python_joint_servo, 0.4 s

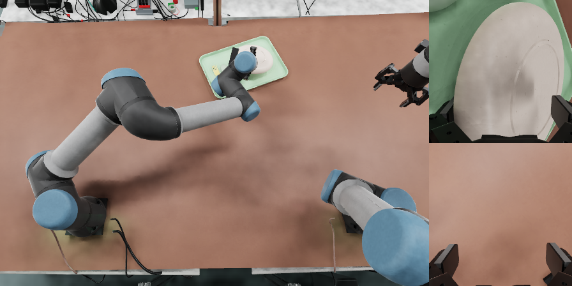R joints -205 -118 116 -90 -89 17, 334 -529 317, 4 1 -100, -66 -75 -3, 85. L joints -239 -29 57 -150 -66 -123, 676 -137 54, 59 -20 -78, 74 -25 62, 85. Camera -102 21 1029, 37 1 -93, -1 -100 -2
right.servo_j([-3.573, -2.051, 2.022, -1.574, -1.550, 0.294])
right.gripper.move(0.085)
left.servo_j([-4.168, -0.500, 0.998, -2.612, -1.152, -2.155])
left.gripper.move(0.085)

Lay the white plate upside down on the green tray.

left.servo_j([-4.164, -0.512, 1.001, -2.536, -1.196, -2.177])
